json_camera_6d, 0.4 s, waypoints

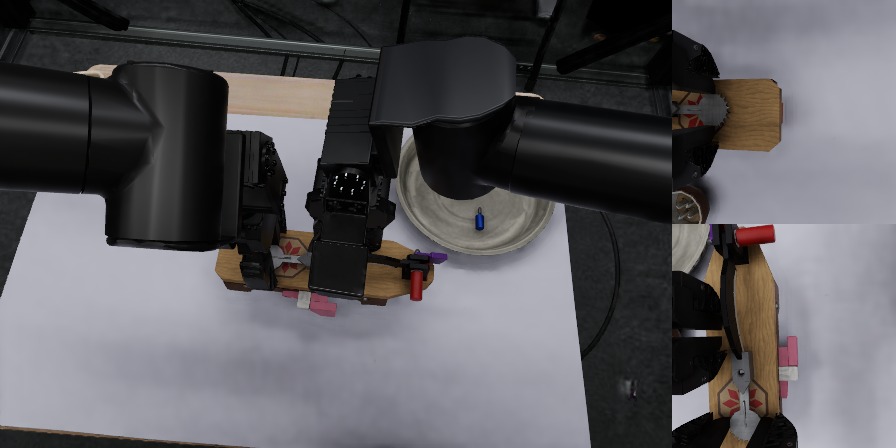R 15 23 689, 0 41 91, -99 -13 6, 6. L -81 39 681, 9 40 91, 12 -92 38, 32. Camera 759, 0 -41 -91
{"right": {"position": [0.015, 0.023, 0.689], "rotation": [-0.143, 0.902, -0.408, -0.990, -0.132, 0.056], "gripper": 0.006}, "left": {"position": [-0.081, 0.039, 0.681], "rotation": [-0.989, -0.074, 0.128, 0.118, -0.916, 0.384], "gripper": 0.032}}

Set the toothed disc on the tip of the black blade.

{"right": {"position": [0.015, 0.028, 0.692], "rotation": [-0.139, 0.899, -0.415, -0.990, -0.127, 0.056], "gripper": 0.004}, "left": {"position": [-0.082, 0.039, 0.680], "rotation": [-0.994, -0.057, 0.093, 0.089, -0.916, 0.392], "gripper": 0.000}}
